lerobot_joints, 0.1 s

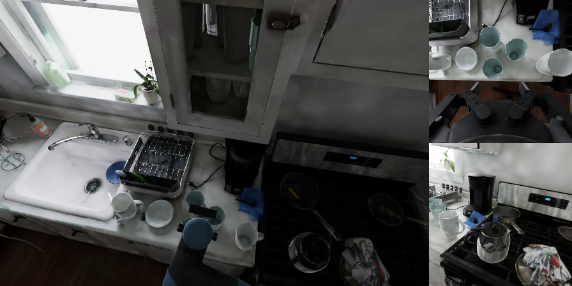R joints -190 -119 117 -101 -80 -8, 365 112 259, 25 13 -96, 0 -99 -13, 85. Camera 148 5 1131, 59 12 -80, 20 -98 0
{"j1.pos": -190.4, "j2.pos": -118.8, "j3.pos": 117.0, "j4.pos": -101.1, "j5.pos": -80.2, "j6.pos": -8.3, "grip.pos": 100}

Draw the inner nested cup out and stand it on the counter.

{"done": true}
